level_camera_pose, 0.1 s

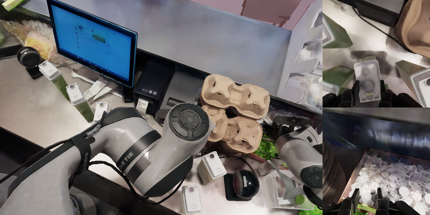R 432 837 345, 11 70 71, 99 -1 -14, 35. L 47 688 177, 1 100 9, 100 -1 0, 40. Camera 906, 0 89 45, 100 0 0
R608709336511570571599499486035 L512672294501600509600499500040

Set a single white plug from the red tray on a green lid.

R607711337510570571599500486034 L511674294500599510600500500040
